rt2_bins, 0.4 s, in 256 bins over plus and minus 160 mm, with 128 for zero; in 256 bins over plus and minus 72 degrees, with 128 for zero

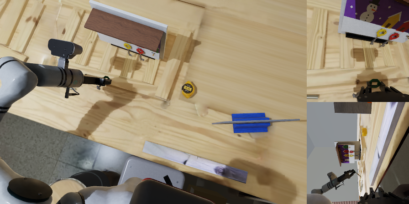R 82 -32 27, 69 72 -6, -3 -4 -100, 17. L 347 300 91, 37 -31 -88, -4 -95 32, 28. Camera 173 51 794, 21 7 -97, 32 -95 0

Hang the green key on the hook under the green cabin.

0 128 128 128 128 128 128 184 147 104 135 118 115 137 195
